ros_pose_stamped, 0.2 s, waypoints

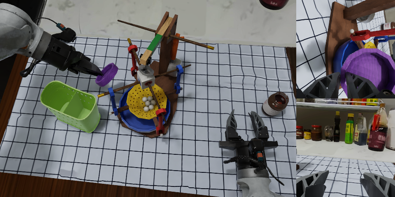R 384 -256 96, 100 6 -5, 6 -100 4, 47. L 467 162 128, -6 -77 -64, -26 -61 75, 6. Camera 88 -12 806, 42 3 -91, 8 -100 0
right_pose: {position: {x: 0.3845, y: -0.2563, z: 0.0959}, orientation: {x: -0.722, y: -0.036, z: -0.691, w: 0.005}}
right_gripper: {position: 0.0471}
left_pose: {position: {x: 0.4671, y: 0.1622, z: 0.1282}, orientation: {x: 0.895, y: -0.132, z: 0.032, w: 0.424}}
left_gripper: {position: 0.0058}

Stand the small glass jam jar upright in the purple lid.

right_pose: {position: {x: 0.3846, y: -0.2784, z: 0.0927}, orientation: {x: -0.716, y: 0.027, z: -0.696, w: -0.043}}
right_gripper: {position: 0.0533}
left_pose: {position: {x: 0.4675, y: 0.1616, z: 0.1288}, orientation: {x: 0.895, y: -0.132, z: 0.033, w: 0.426}}
left_gripper: {position: 0.0000}
